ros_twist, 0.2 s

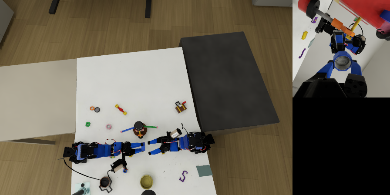R 1 -56 108, 3 100 2, 86 -2 -50, 46. L -2 -8 111, -2 -100 9, 53 6 85, 36. Camera -25 -43 894, 33 -1 -94, -8 -100 -1

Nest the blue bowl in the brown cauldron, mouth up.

right_twist: {linear: {x: 0.002, y: -0.017, z: 0.001}, angular: {x: 0.00, y: 0.00, z: 0.00}}
right_gripper: {position: 0.047}
left_twist: {linear: {x: 0.000, y: 0.000, z: 0.000}, angular: {x: 0.00, y: 0.00, z: 0.01}}
left_gripper: {position: 0.026}
